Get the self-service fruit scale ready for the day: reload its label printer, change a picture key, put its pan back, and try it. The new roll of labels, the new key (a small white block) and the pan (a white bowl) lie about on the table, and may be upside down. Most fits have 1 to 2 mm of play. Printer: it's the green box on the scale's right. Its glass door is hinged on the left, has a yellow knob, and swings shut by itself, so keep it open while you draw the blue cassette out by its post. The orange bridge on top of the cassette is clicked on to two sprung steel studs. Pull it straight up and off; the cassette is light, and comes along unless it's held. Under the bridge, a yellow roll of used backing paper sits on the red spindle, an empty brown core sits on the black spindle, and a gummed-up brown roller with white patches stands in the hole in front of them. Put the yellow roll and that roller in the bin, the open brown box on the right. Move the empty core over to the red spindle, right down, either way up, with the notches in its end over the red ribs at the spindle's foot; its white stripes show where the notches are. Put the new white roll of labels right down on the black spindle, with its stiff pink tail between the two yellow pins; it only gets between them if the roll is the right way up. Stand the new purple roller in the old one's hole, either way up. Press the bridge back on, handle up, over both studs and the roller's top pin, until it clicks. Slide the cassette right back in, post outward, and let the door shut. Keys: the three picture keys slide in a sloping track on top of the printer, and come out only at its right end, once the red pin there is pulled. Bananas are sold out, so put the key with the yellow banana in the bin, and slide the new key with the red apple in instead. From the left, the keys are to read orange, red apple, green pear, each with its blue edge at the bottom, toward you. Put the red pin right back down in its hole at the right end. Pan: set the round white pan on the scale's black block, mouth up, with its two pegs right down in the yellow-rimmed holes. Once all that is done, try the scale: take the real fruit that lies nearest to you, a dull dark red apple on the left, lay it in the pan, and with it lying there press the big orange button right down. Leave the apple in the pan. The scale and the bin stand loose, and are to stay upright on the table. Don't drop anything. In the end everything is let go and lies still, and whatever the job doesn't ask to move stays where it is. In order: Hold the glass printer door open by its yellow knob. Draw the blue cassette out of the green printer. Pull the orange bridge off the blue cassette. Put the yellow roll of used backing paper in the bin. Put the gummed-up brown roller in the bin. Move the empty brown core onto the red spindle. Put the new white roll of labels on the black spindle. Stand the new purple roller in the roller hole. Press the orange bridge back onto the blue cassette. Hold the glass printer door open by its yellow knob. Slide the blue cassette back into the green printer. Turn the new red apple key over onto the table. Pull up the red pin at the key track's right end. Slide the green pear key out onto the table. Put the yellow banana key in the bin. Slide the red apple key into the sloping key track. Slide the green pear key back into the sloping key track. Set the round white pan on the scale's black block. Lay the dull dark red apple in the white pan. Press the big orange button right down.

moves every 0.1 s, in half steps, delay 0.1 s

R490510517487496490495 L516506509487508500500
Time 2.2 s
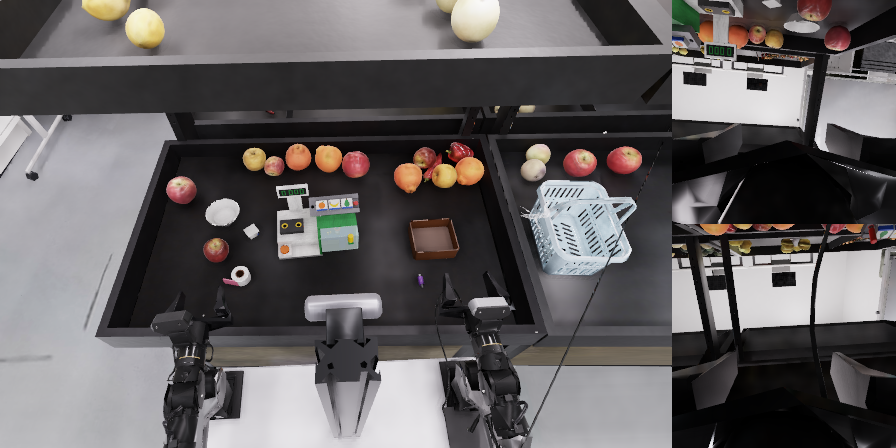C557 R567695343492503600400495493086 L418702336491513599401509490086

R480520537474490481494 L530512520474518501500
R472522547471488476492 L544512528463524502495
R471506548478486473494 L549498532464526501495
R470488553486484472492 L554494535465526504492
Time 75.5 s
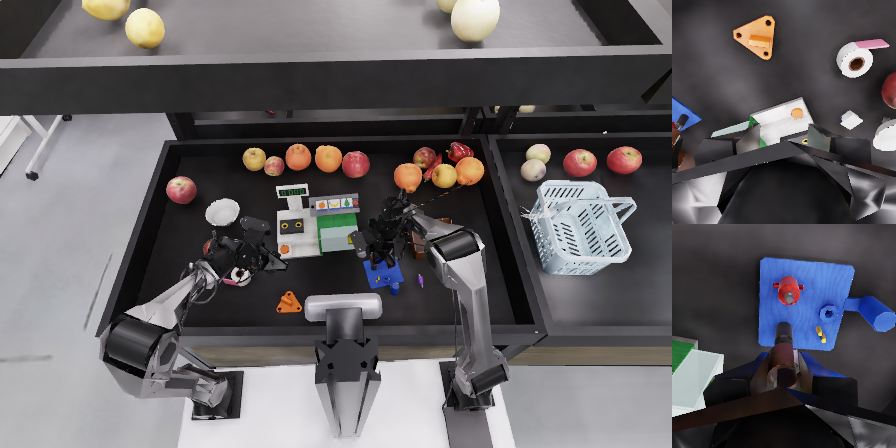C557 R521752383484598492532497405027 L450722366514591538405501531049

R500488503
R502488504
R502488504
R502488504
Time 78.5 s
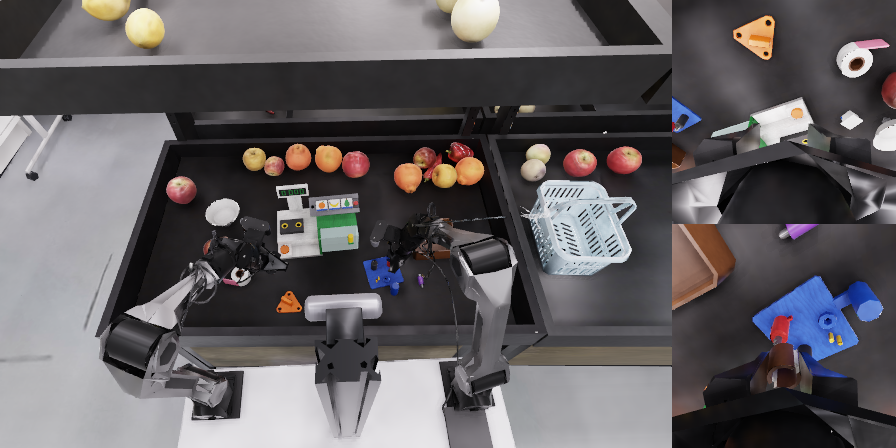C557 R534750384478596518460508409027 L450722366514591538405501531049

R503504512504504501490
R502504507
R502504504
R502504501
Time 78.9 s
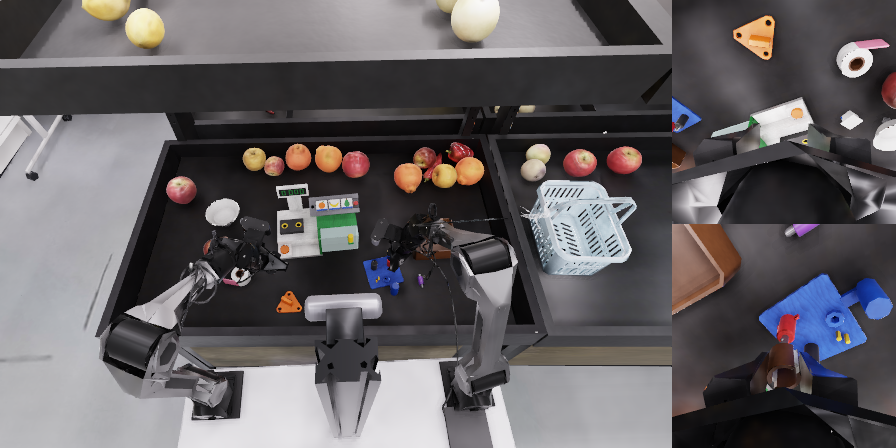C557 R534750386478595521459510410027 L450722366514591538405501531049

R500504500
R500504500
hold
hold
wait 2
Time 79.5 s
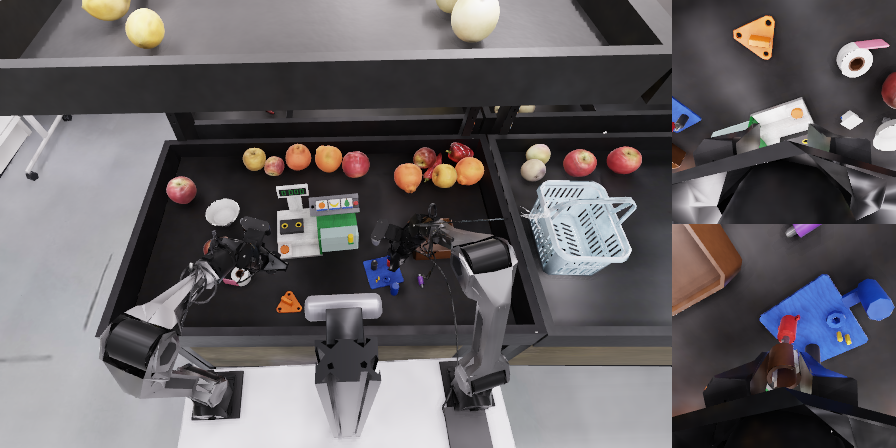C557 R535750386478595520458510410027 L450722366514591538405501531049

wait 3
R500508500
R500518500
R500522500
R500524497
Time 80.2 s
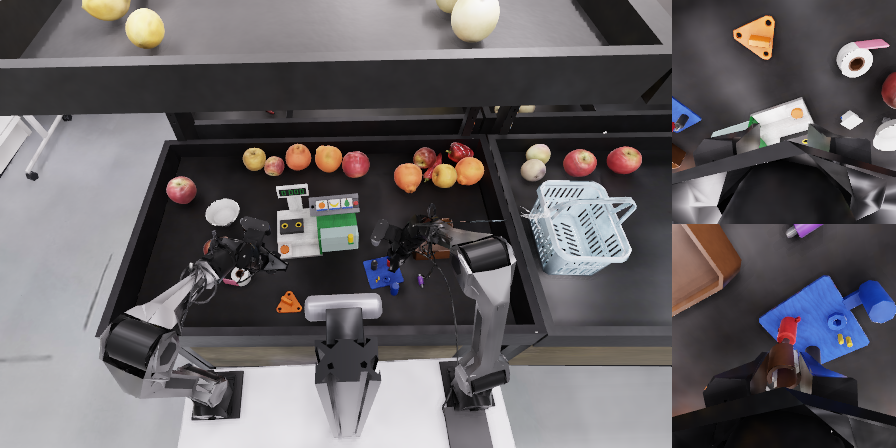C557 R534752386478595521459510409027 L450722366514591538405501531049

R503522492
R503522490
R502520491
R502518494
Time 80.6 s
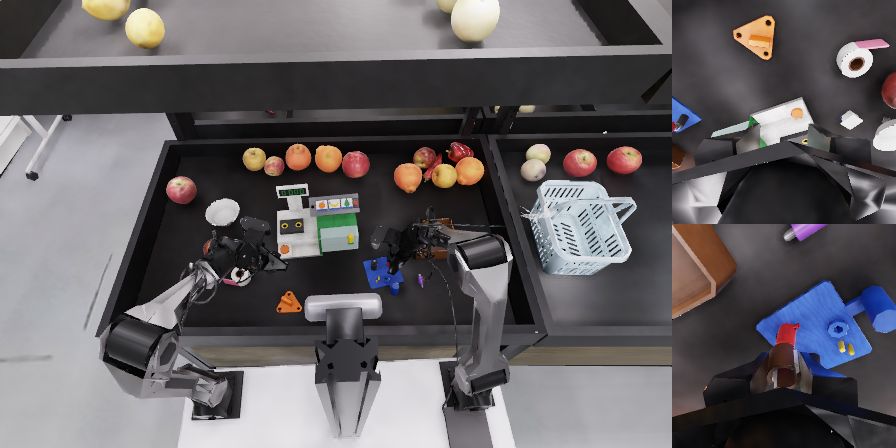C557 R535755385478595521459510409027 L450722366514591538405501531049

R501514496
R501510496
R500508497
R500508500
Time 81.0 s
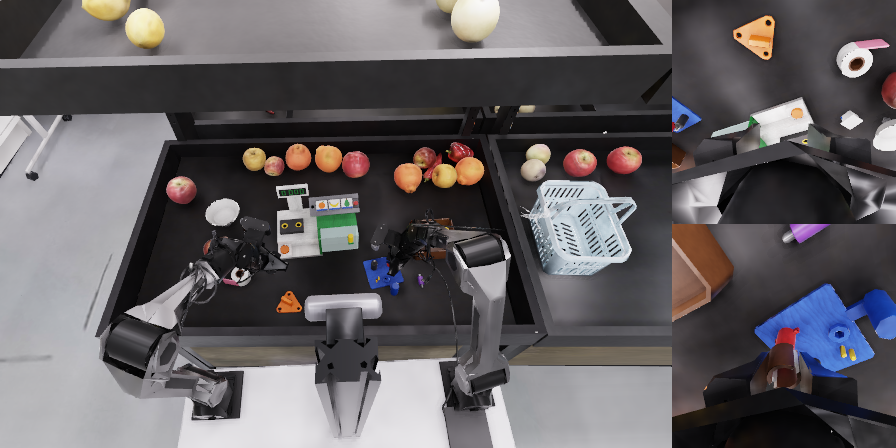C557 R535757386478595521459510410027 L450722366514591538405501531049

R499506502
R498504503
R496506505491498496490
R496506505482498491490
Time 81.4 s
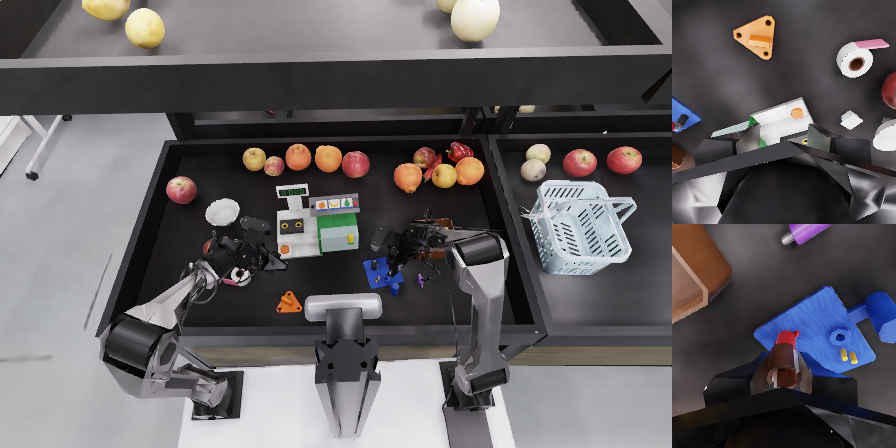C557 R535758386478595520459510409027 L450722366514591538405501531049

R498508499473500490490
R500512490470500487490
R501508488477500490490
R501504486486498495490
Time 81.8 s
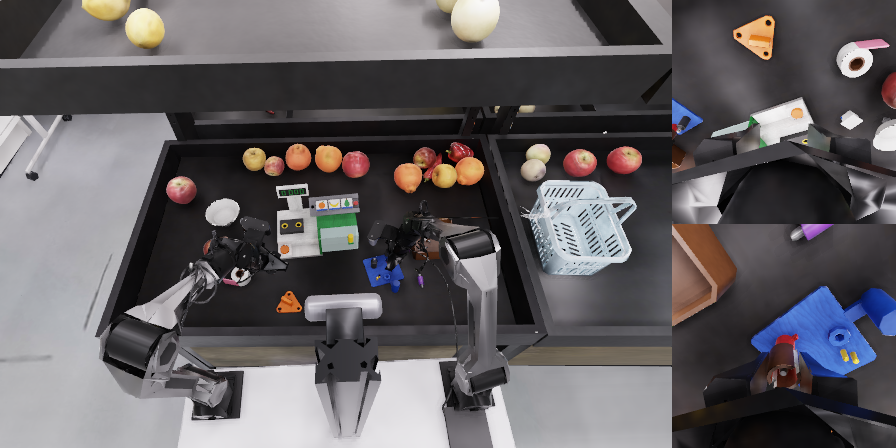C557 R534760388483598510458502409027 L450722366514591538405501531049

R500498487492498497490
R500498487494498498490
R500496487
R498496489
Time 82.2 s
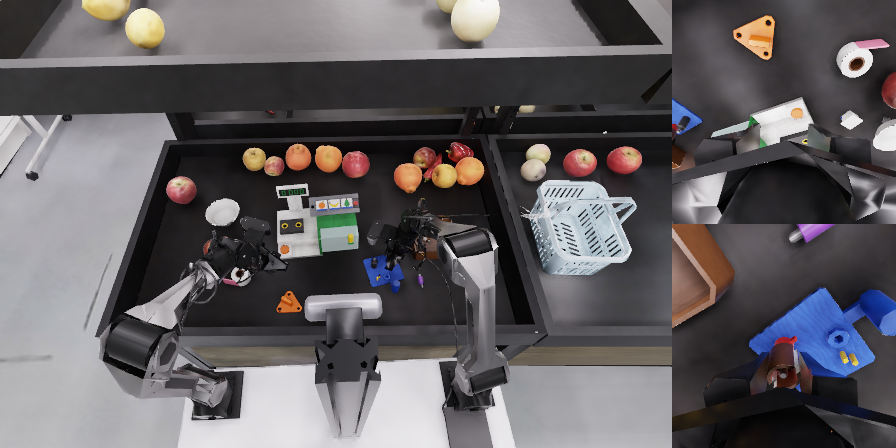C557 R535761388484598507458499409027 L450722366514591538405501531049

R500498490
R500498493
R500498497
hold
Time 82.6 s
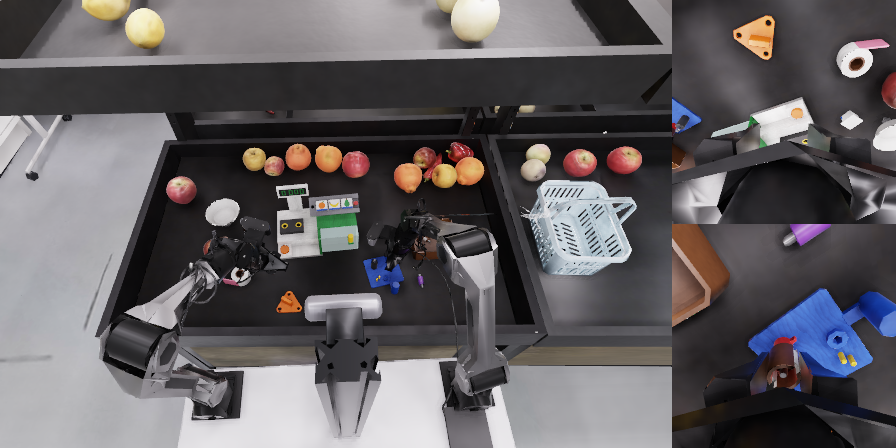C557 R535761387484599505459498409027 L450722366514591538405501531049

hold
hold
hold
R499506502502510501490
R499512502500516500490
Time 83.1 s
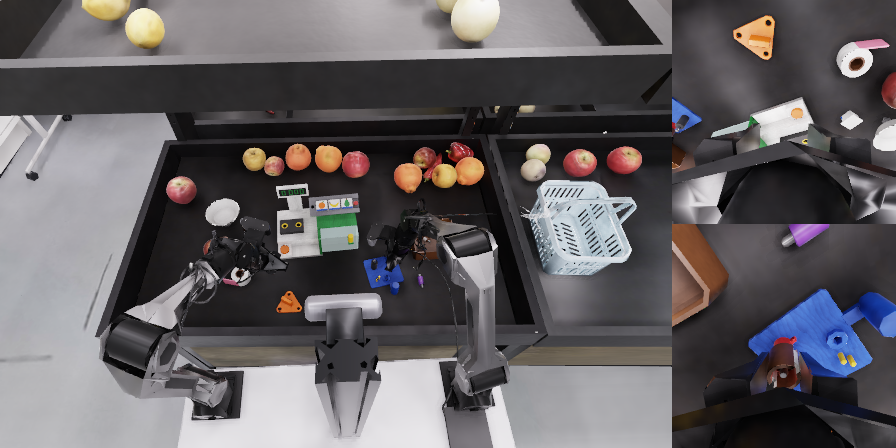C557 R535761386484599505458498409027 L450722366514591538405501531049

R500518503502522501490
R503518500501516498490
R503522500501508498490
R503524500
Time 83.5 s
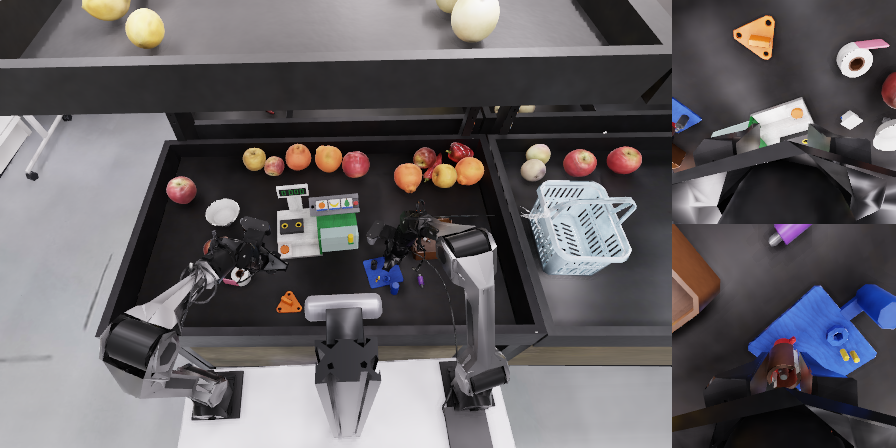C557 R534762386485599506450497413027 L450722366514591538405501531049

R503520500
R503516500
R502514501
R502512501
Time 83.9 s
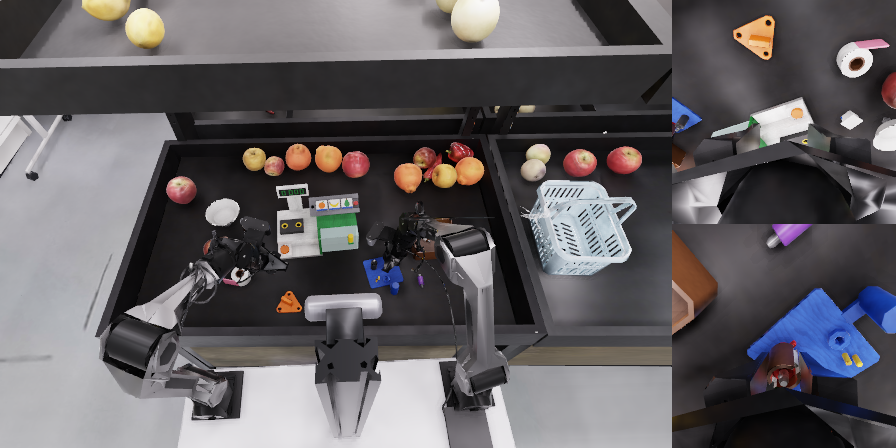C557 R534763386485599505450497414027 L450722366514591538405501531049

R502510501
R502510501502494501490
R503508500502488501490
R501506498500482500490
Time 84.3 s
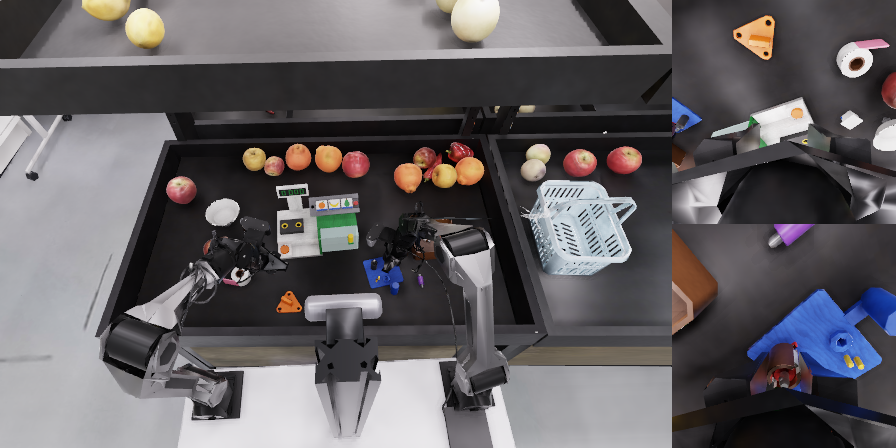C557 R534764386485599506453498412027 L450722366514591538405501531049

R501504498500480500490
R501502498500480500490
R500500503500480500490
R500502503499486502490
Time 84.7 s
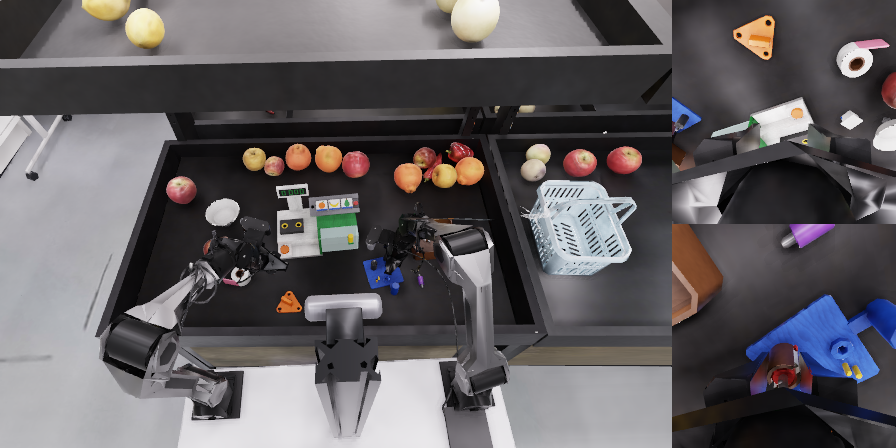C557 R534765386485599505463499407027 L450722366514591538405501531049

R502504501499492502490
R502504501
R503504500
hold
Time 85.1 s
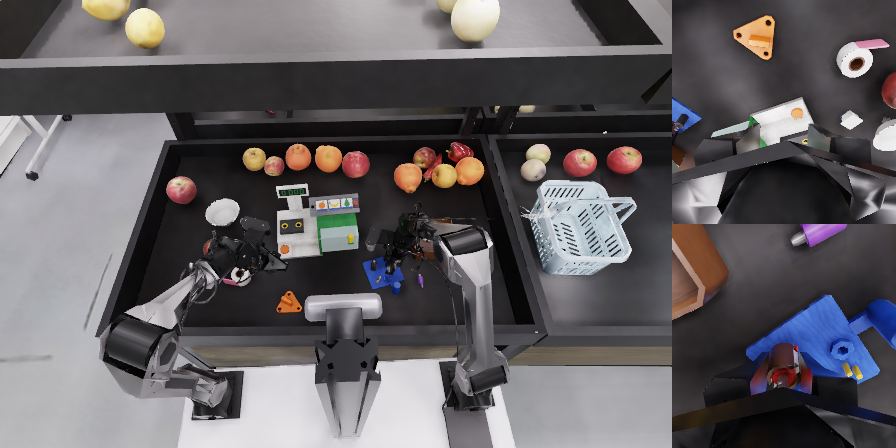C557 R534765386485599505466499406027 L450722366514591538405501531049

hold
hold
hold
hold
hold
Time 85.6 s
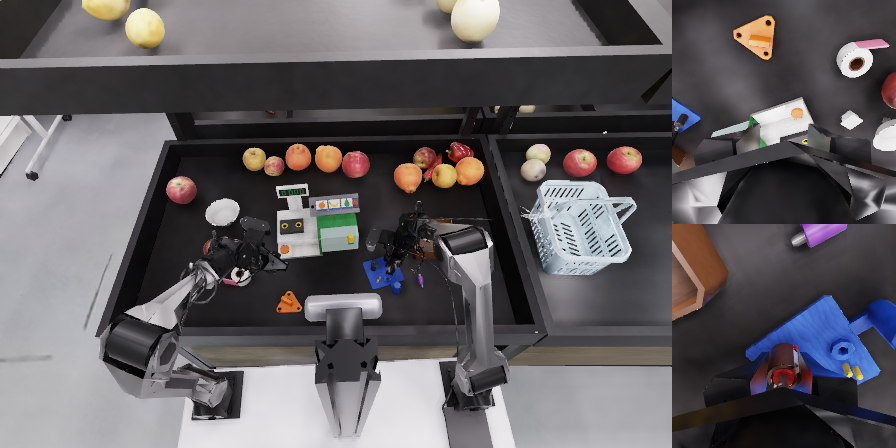C557 R534765386484599504466499406027 L450722366514591538405501531049

hold
hold
R502500501500500500515
R502500501500500500515
R500500500500500500513
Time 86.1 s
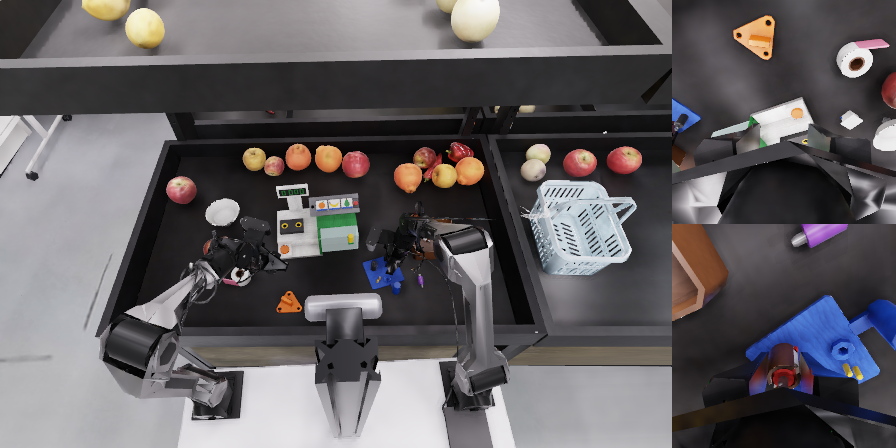C557 R534766386484599504466498406040 L450722366514591538405501531049

hold
R496496502
R497496500
R497496500
R497466500 L490510503493510510500
R497436500 L481518506488520519500
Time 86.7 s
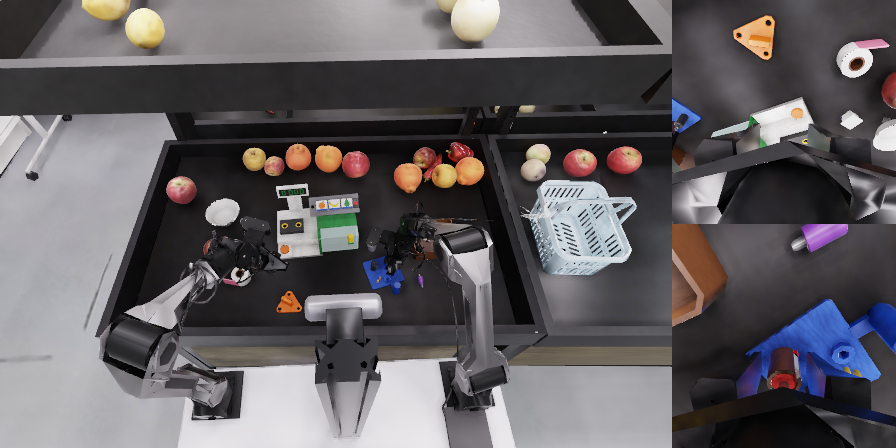C557 R535765386484599503466498406041 L450722366514592538405501532049

R497436500 L481520506488520519500
R495434496508492496500 L475524506486524525500
R494438488514484491500 L471528506483528530500
R492446477522476487500 L465532506480532533507
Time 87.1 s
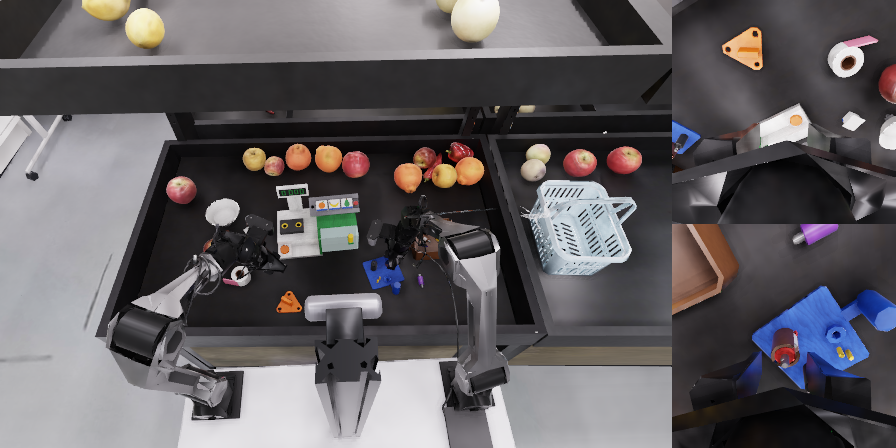C557 R534755387485599507469502405041 L448725367508595530411493545049

R488458469525470484500 L461534506479534534507
R488468469529466484507 L459534504478534536506
R485470476532464487507 L458534503478536536500
R486470479536464489500 L456532502477534538500
